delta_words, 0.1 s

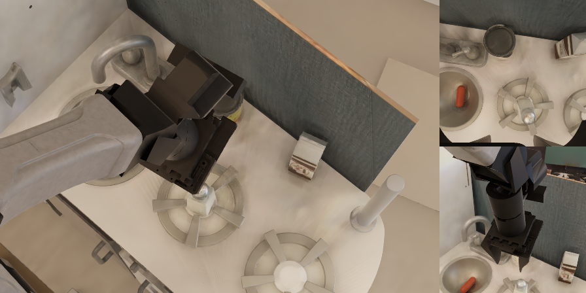R -58 909 276, 19 94 27, 85 -2 -53, 56. Camera 1054, 0 95 32, 100 0 0

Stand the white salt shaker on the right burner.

R right 27 down 12 near 9 tipnear 1 ccw 7 tipleft 1 close 1
